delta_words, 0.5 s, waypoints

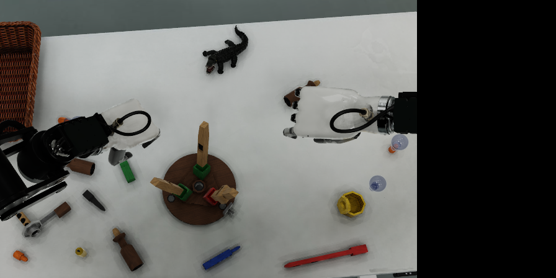R 168 751 306, -14 95 -26, -99 -12 11, 30, tips -66 117 167, -74 171 184, -68 118 134, -87 121 123, -107 124 112. L -137 843 317, 1 99 -15, 77 9 63, 26, tips 29 116 189, 31 178 200, 38 127 148, 59 132 142, 80 135 135. Camera 931, 0 93 38, 100 0 0

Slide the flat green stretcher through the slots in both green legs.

R right 0 open 5t500501500i500499500 L left 24 down 36 near 35 tipaway 7 cw 9 tipright 3 open 6t500500500i500500500
